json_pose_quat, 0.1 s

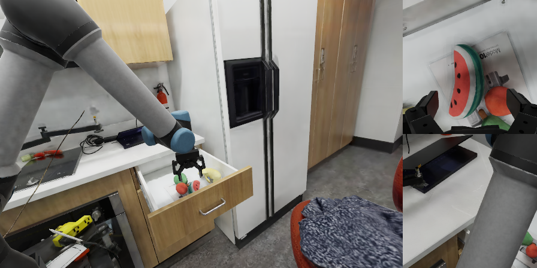R 565 87 -60, 0 0 -100, -83 55 0, 78. Camera 190 -450 355, 63 71 -32, 71 -69 -13
{"arm": {"position": [0.565, 0.087, -0.060], "rotation": [0.001, 0.473, -0.881, -0.002], "gripper": 0.078}}

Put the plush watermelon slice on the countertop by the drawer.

{"arm": {"position": [0.565, 0.085, -0.061], "rotation": [0.001, 0.473, -0.881, -0.001], "gripper": 0.079}}
